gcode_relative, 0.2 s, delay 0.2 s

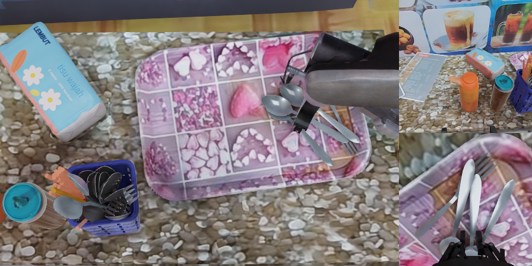R 380 -227 29, 0 0 -100, -70 71 0, 17. L 259 442 258, 76 -28 -58, -36 -93 -2, 69. Camera 178 53 959, 25 -9 -97, -35 -94 0

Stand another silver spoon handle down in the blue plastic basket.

T1 G91 G1 X0.3 Y-0.2 Z0.1 A-0.2 B0.0 C-0.1 S0.0
